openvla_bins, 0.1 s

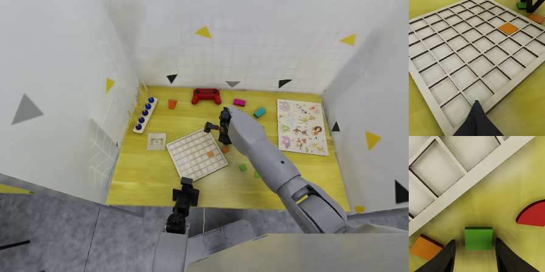R 104 16 962, 1 43 90, 21 -88 42, 40. L -59 196 865, 18 -53 83, 98 19 -9, 0. Base. Head -17 64. Camera 886, -1 -44 -90

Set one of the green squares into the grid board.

127 129 128 126 127 128 63 128 128 128 128 128 128 0 128 128 128 128 128
